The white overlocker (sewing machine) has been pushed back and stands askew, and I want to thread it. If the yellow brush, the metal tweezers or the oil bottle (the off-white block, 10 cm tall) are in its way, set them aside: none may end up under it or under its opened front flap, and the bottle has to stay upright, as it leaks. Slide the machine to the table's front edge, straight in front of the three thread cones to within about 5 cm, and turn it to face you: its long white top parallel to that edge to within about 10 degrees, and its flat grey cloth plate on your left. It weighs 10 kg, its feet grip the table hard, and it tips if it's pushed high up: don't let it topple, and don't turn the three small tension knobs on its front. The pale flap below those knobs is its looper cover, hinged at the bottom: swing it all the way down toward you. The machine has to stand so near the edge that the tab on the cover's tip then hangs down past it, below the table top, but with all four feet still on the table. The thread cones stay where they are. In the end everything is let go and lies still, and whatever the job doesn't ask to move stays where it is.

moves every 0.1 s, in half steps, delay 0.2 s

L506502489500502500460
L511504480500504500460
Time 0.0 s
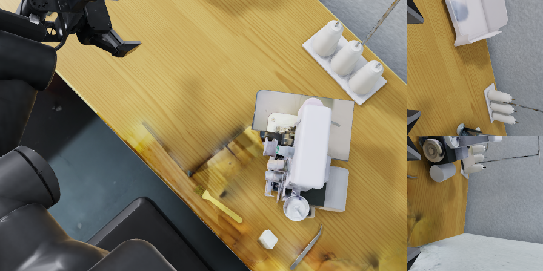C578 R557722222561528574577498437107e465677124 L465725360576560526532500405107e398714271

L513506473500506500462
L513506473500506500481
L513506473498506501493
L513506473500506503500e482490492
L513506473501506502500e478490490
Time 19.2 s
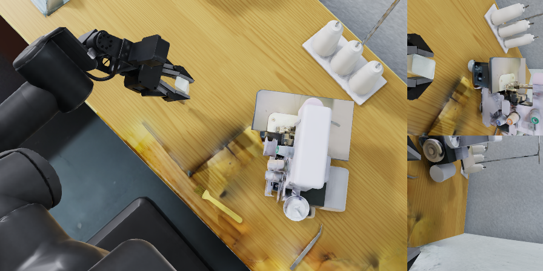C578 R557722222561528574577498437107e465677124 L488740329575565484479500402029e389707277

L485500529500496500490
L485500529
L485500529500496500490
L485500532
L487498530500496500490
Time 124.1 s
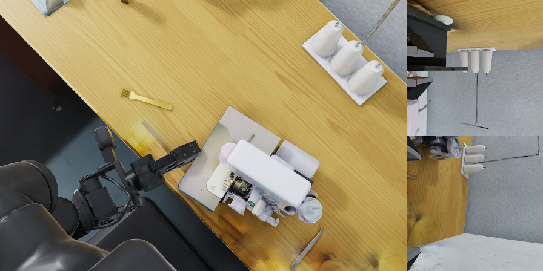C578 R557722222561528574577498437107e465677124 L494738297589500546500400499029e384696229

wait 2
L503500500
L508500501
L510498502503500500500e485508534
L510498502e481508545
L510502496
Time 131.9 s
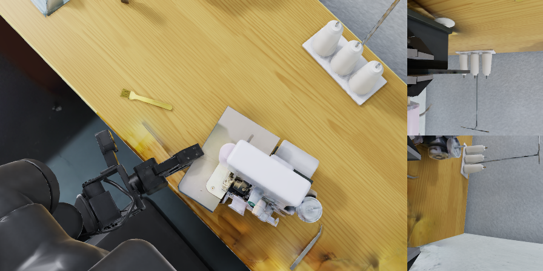C578 R557722222561528574577498437107e465677124 L495739296589502546502400500022e377696247

hold
hold
L506496498
L510492496500502497500
L507492499500502497477
L503494500499502498477
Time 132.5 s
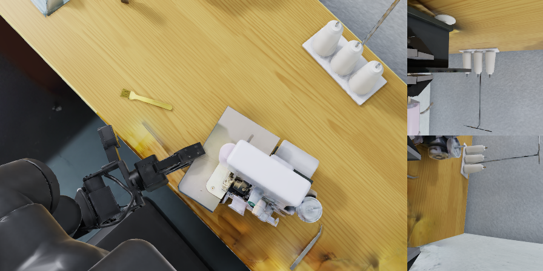C578 R557722222561528574577498437107e465677124 L496739296590501544501400500022e376696250

L500498500500500500488
L500500500500500500493
L500500500500500500493
L500500500500500500493
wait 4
L507488499502502496493
L513474497503502492493
L517464496505504490493
L523452493506504489493
L528444489510504496493
L532436485513504502493
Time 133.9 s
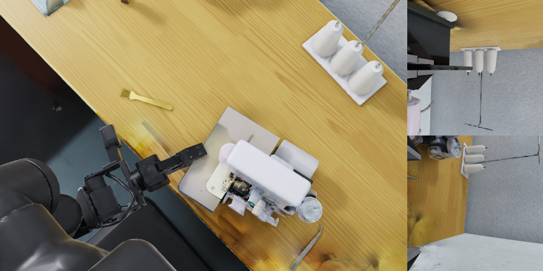C578 R557722222561528574577498437107e465677124 L497738296590500543500400500008e376697250

L500500500500500500493
L500500500
L497500500
L497500500
hold
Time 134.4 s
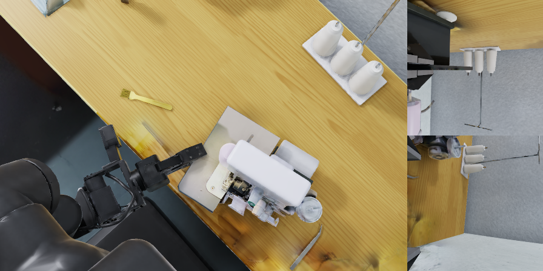C578 R557722222561528574577498437107e465677124 L497738296590500543501400499008e376696250

L497500500501500502522
L497500500501500502522
L497500500501500502517
L498498501500500500505
hold
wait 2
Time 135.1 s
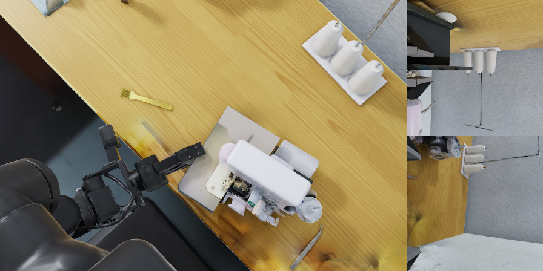C578 R557722222561528574577498437107e465677124 L496738296590501543501400499029e375696251

L497500500
L493500501500504500500
L490500501
L491500502500504500500
L496500501
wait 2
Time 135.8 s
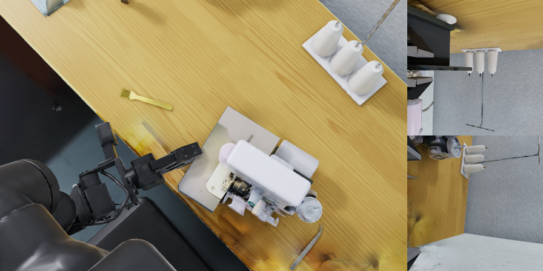C578 R557722222561528574577498437107e465677124 L495738296591501541502400499029e374694252

hold
L489498494
L481498490
L478502490
L479502491
L481502493
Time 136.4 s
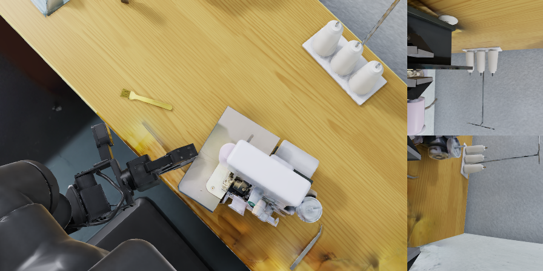C578 R557722222561528574577498437107e465677124 L492737295591501540501400499029e372693252

L483500493
L490500498
L490500498
L490500498
L489502496
